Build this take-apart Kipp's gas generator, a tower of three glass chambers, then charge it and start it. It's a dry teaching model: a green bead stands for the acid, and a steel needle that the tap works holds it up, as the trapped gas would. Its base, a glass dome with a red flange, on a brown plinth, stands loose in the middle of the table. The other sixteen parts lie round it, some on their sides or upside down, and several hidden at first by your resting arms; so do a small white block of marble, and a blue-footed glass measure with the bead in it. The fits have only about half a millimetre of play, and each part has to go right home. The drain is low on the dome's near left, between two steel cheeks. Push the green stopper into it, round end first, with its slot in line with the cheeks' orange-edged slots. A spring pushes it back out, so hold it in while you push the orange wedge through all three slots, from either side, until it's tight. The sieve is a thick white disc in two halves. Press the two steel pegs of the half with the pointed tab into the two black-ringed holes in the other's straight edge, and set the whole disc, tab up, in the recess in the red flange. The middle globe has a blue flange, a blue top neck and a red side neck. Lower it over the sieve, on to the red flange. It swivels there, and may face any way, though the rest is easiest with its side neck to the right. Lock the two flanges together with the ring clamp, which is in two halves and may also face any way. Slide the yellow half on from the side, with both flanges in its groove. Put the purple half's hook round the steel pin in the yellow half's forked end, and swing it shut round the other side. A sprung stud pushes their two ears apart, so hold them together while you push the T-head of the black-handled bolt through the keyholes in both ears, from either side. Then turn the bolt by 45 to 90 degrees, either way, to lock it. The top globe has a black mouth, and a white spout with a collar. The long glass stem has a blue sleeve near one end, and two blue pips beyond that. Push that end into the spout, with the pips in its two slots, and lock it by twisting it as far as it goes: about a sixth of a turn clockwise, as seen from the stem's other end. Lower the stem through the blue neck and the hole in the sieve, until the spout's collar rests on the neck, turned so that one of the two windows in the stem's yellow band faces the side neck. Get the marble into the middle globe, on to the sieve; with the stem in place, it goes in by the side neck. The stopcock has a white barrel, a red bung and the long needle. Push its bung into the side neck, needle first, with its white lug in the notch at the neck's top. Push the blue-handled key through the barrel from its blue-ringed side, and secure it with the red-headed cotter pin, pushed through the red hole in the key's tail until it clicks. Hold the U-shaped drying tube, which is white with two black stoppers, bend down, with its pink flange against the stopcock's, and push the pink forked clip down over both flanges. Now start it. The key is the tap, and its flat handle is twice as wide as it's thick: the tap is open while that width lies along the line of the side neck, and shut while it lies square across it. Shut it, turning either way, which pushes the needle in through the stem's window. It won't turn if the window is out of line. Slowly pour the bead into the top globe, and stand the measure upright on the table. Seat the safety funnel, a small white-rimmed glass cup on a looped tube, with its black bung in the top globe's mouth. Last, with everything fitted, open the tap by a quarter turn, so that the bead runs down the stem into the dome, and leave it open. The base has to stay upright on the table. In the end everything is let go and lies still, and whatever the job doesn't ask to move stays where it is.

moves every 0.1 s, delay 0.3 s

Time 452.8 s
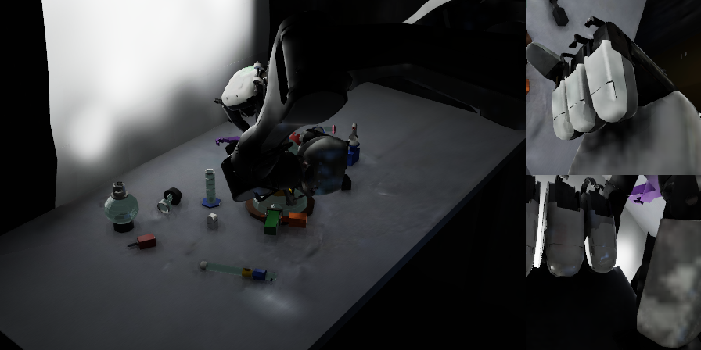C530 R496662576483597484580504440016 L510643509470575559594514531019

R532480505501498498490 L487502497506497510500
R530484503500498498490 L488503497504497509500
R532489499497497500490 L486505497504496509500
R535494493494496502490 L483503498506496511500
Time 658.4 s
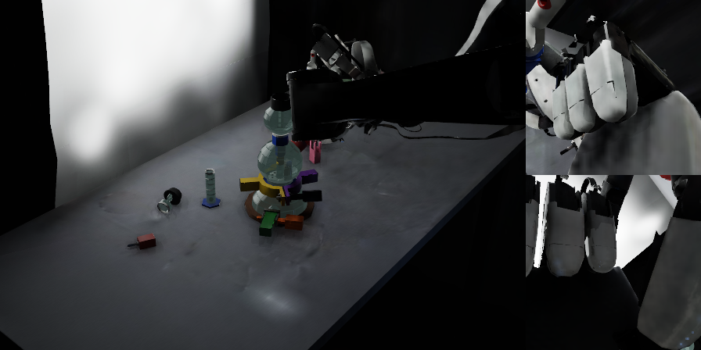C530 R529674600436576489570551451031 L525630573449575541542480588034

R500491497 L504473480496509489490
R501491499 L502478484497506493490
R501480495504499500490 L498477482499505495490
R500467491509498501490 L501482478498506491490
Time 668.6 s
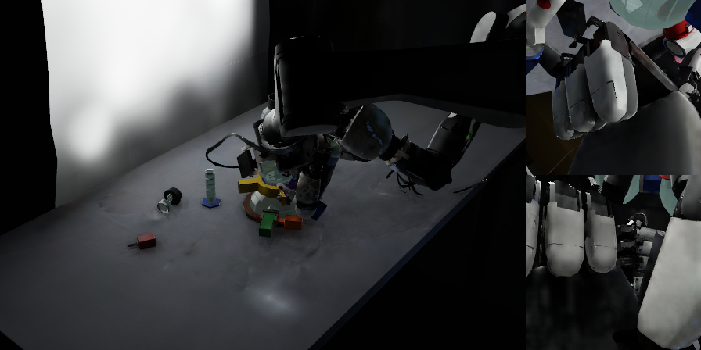C530 R523644542409538518542584534031 L520662504545587479537503593034

R500502498
R500502498
R500501498
hold
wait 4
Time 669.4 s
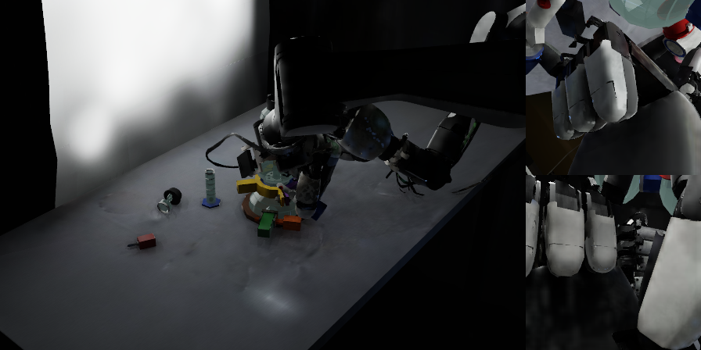C530 R522644542409538517542584534031 L520662504545587479537503593034

L501500500
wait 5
R501500502502499500490
R502501503502498501490
R502501504503497502490
R502501505503497502490
R502500505503498502490
R503500505503498502490
R503499505
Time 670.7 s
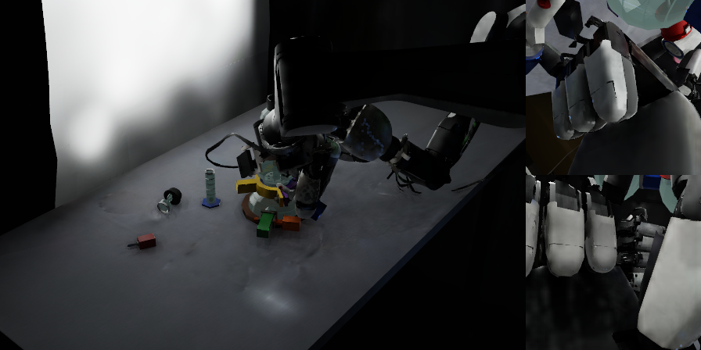C530 R522644541408537514539584538031 L519662504544587479537503593034

R503499507
R503499507
R503499506
R503499507
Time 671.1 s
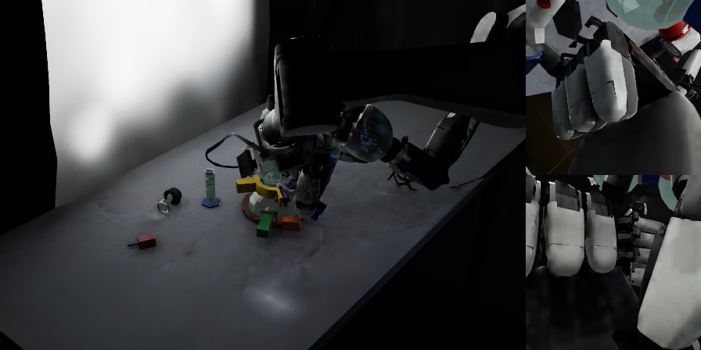C530 R522644541407536512537584540031 L519662504544587479537503593034

R502499506
R502499506
R502499505
R501499505
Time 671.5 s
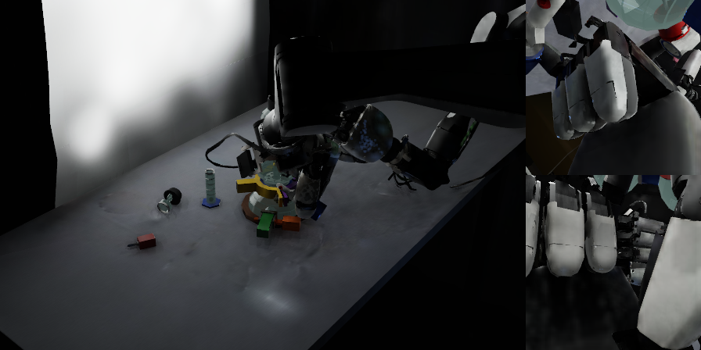C530 R522644541407535511537584541031 L519662504544587479537503593034

R501499504
R500499503
hold
R500500500501499501490
R500501498501498502490
hold
R499501499
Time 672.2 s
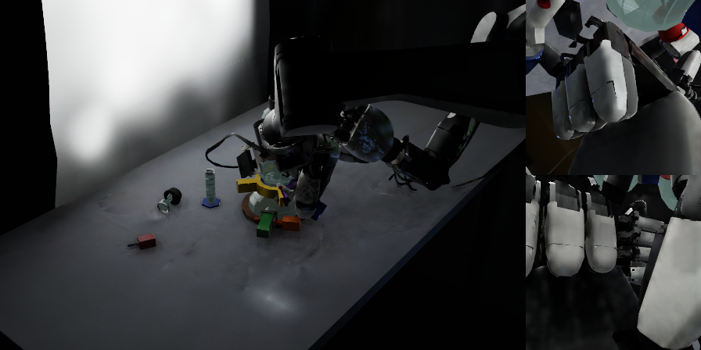C530 R523644541407535511537584541031 L519662504544587479537503593034

R498500500499501499490
R498498501498503498490
R497499501497503497490
R497499500496502497490
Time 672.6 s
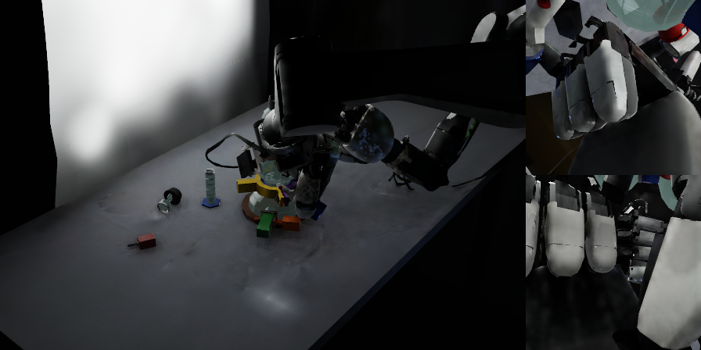C530 R523645541406534511535584542031 L519662504544587479537503593034

R497500498498500498490
R498502497500499500490
R498502498502498502490
R498502498503497503490
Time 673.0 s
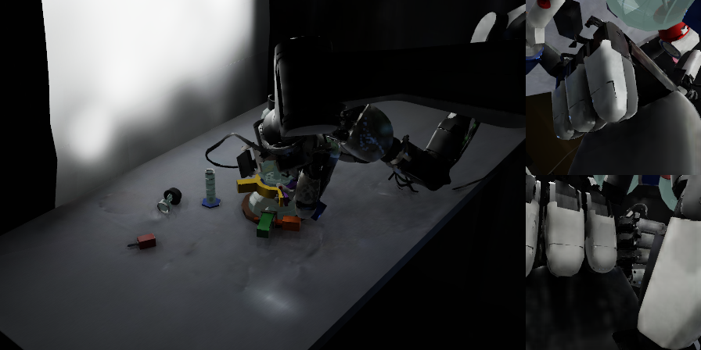C530 R523644541408537513539584538031 L519662504544587479537503593034

R498502498503497502490
R497502498503498501490
R497501498501500500490
R496500499499501498490
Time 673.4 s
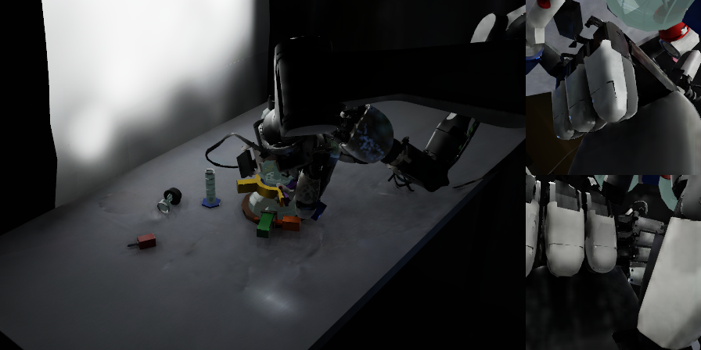C530 R523645541406533511535584542031 L519662504544587479537503593034

R496500498497501497490
R496500499496502496490
R496501498498501497490
R497502497
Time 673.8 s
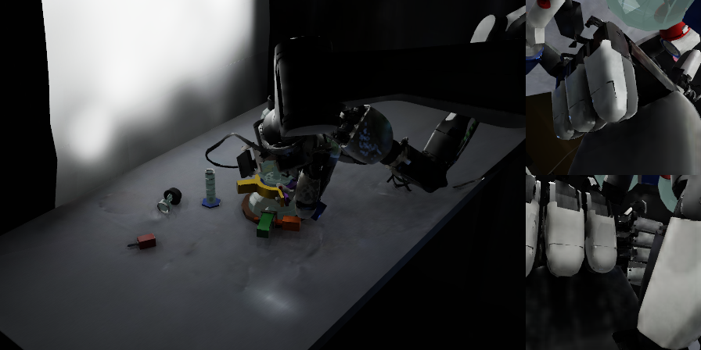C530 R522645541407534512536584541031 L519662504544587479537503593034

R497502497500499500490
R497502497501498501490
R497502496
R497502497
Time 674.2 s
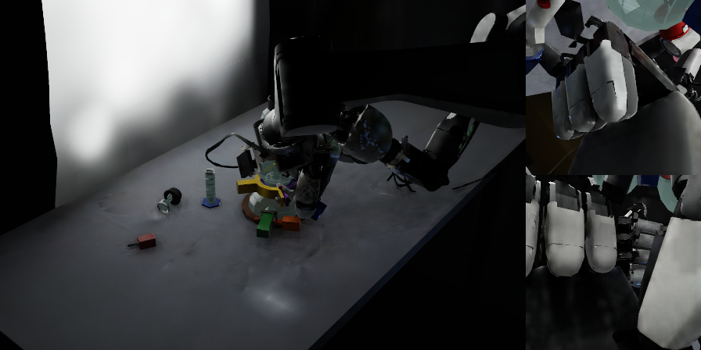C530 R522645541407535513538584539031 L519662504544587479537503593034

R497502497
R497502496
R497502496
R498502496
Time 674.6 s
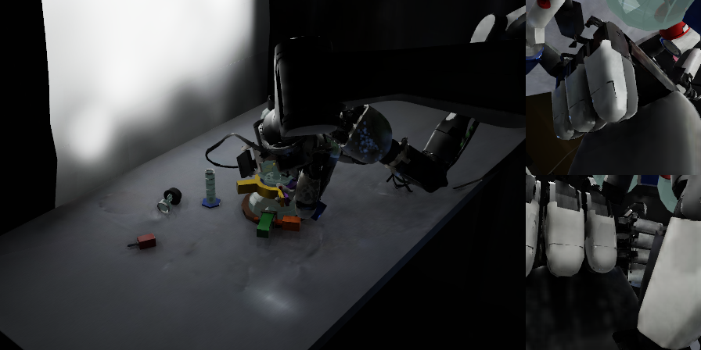C530 R522645541407534512536584541031 L519662504544587479537503593034

R498501497
R499501497
R499502498
R499502498
R499501498
R499501498
R499501498
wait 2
L505497495499503498490
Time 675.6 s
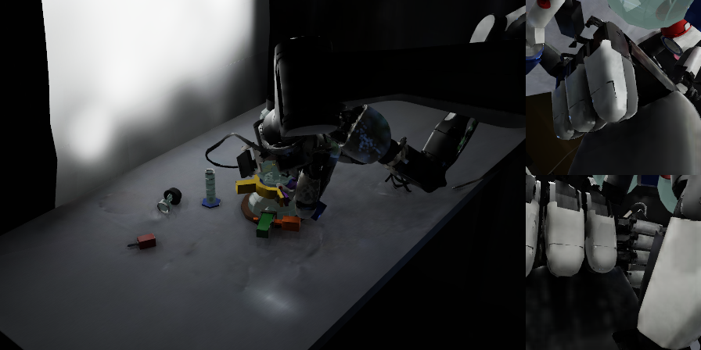C530 R521645541407534512536584540031 L519662504544587479537503593034

L509494490499506496490
L515493483496509492490
L518493477493510490490
L518496476491509490490
R500501500 L516498475489508490490
R500500500500500500524 L512500475487507491490
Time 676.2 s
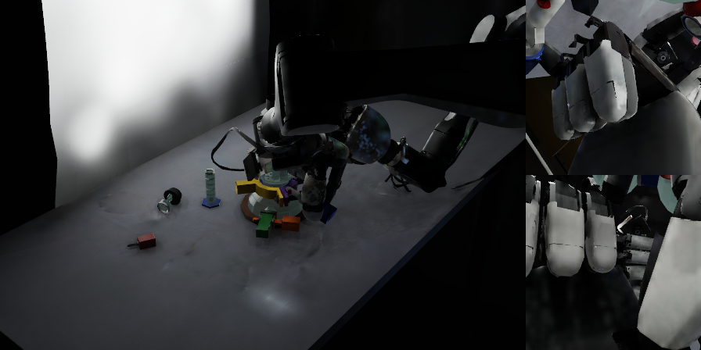C530 R521645541407534512536584540031 L526660497550581468548505588034

R500500500500500500524 L510501476485506492490
R500501500500500500520 L506502478485504494490
R503495506501502503512 L505501479485504494490
R513485511501503504508 L503501480483502495490
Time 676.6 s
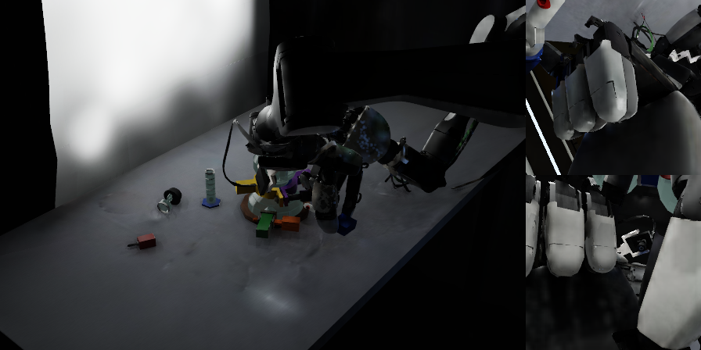C530 R521647539408537510537583541037 L531660486556565449556516581034

R521481510501503503506 L501501481483502497490
R525483501502499501505 L499500484484501498490
R526485492503496500500 L498499485483500498490
R523489482505493499500 L496499487483499500490
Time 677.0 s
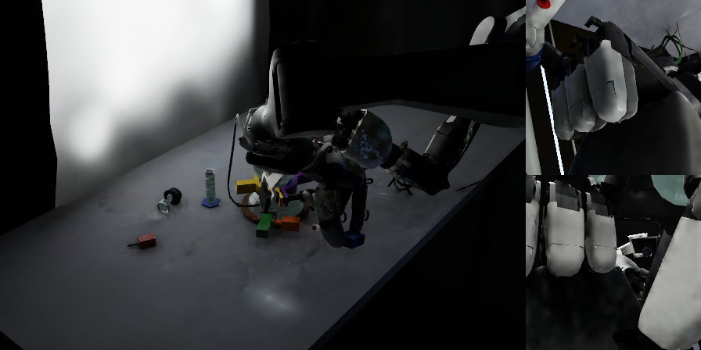C530 R524645538408537511538583541043 L532661477558547433560532574034

R519493474507491498500 L495499490484499501490
R512497481505493498500 L497499495491500500490
R510497479506493499500 L496498497491499501490
R510497474509491499500 L494497495487497502490
